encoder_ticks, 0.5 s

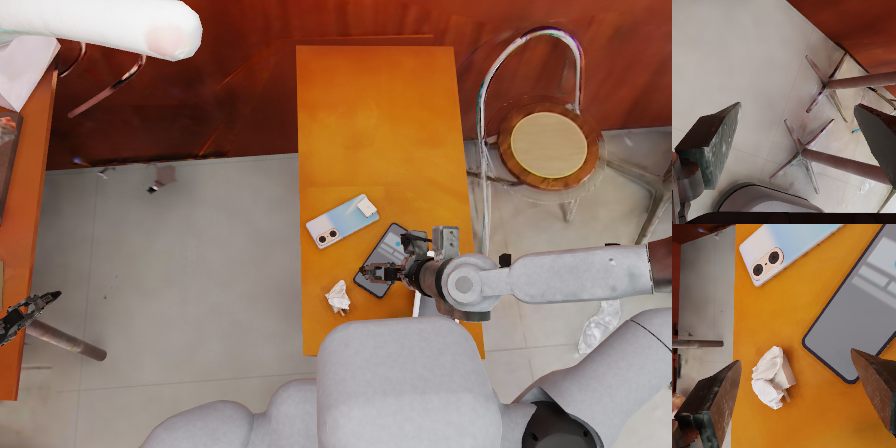R joints -124 -39 75 137 152 8 35, 343 -28 126, 35 45 -82, 12 -89 -44, 73. L joints 12 24 56 -83 -114 37 36, 297 633 127, 59 -29 -75, 35 -75 56, 73. Camera -11 52 1273, 37 0 -93, -3 -100 -1
631,1604,2904,3610,3777,2135,2446,73,2186,2317,2682,1107,752,2465,2455,73

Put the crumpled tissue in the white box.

511,1122,3109,3474,3930,2378,2820,67,2192,2254,2735,1044,728,2383,2637,81
